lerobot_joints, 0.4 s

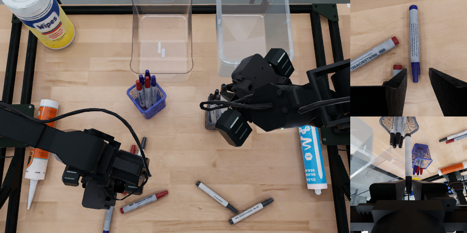R joints 11 83 81 -55 29 41, 18 -98 256, 38 56 -74, -79 61 6, 13. L joints -18 103 63 -45 22 78, -168 175 47, -39 5 -92, 14 99 0, 29. Camera -147 8 773, 22 0 -98, -1 -100 0
{"right_j1.pos": 11.2, "right_j2.pos": 83.3, "right_j3.pos": 81.2, "right_j4.pos": -55.2, "right_j5.pos": 29.1, "right_j6.pos": 41.0, "right_grip.pos": 16, "left_j1.pos": -18.0, "left_j2.pos": 103.4, "left_j3.pos": 62.9, "left_j4.pos": -44.7, "left_j5.pos": 21.7, "left_j6.pos": 78.1, "left_grip.pos": 36}

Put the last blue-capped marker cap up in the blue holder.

{"right_j1.pos": 11.0, "right_j2.pos": 82.8, "right_j3.pos": 69.0, "right_j4.pos": -43.6, "right_j5.pos": 28.3, "right_j6.pos": 41.2, "right_grip.pos": 0, "left_j1.pos": -18.6, "left_j2.pos": 106.1, "left_j3.pos": 60.2, "left_j4.pos": -39.3, "left_j5.pos": 20.9, "left_j6.pos": 76.9, "left_grip.pos": 37}
